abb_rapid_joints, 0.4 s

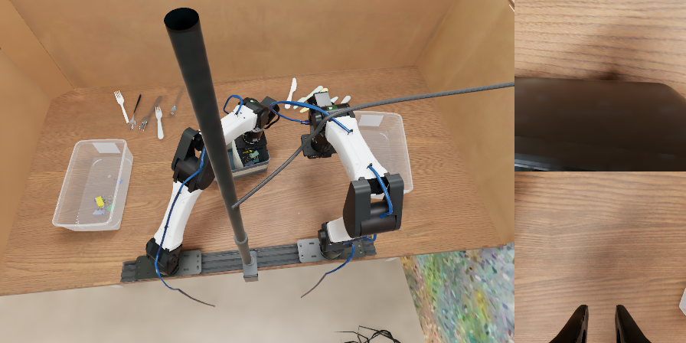R joints 5 79 66 -68 1 5, 268 -232 164, 16 0 -99, 0 -100 0, 19. L joints -41 136 116 -69 -14 -51, 380 -21 57, 16 18 -97, 18 -97 -15, 32. Camera -188 -23 965, 46 -2 -89, -9 -100 -2
T_ROB_R: MoveAbsJ [5.2,79.1,66.4,-67.7,0.6,4.7], vmax, fine, tool0;
T_ROB_R: g_MoveTo 19.2;
T_ROB_L: MoveAbsJ [-40.5,135.6,116.2,-69.0,-14.3,-50.5], vmax, fine, tool0;
T_ROB_L: g_MoveTo 31.9;

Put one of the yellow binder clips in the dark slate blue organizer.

T_ROB_R: g_MoveTo 19.4;
T_ROB_L: g_MoveTo 46.9;
